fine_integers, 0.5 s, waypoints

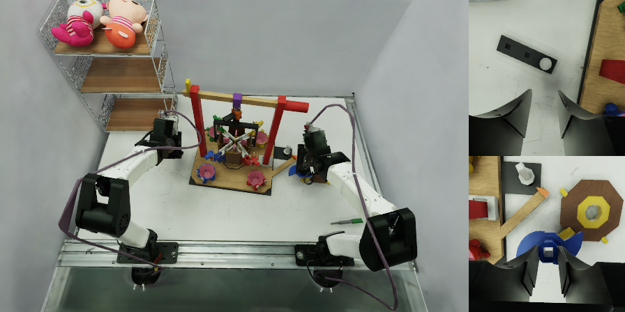R 298 -248 107, 57 -4 -82, -6 -100 1, 26. L 367 254 82, 63 -1 -78, 0 -100 1, 38. Camera -160 31 953, 51 -2 -86, 1 -100 3
29839,-24829,10666,29671,-816,9385,2605,36717,25429,8229,29524,-1,10465,3805

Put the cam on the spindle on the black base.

39982,-24658,11873,29967,5966,12060,0,36719,25429,8229,29533,-1,10448,3812
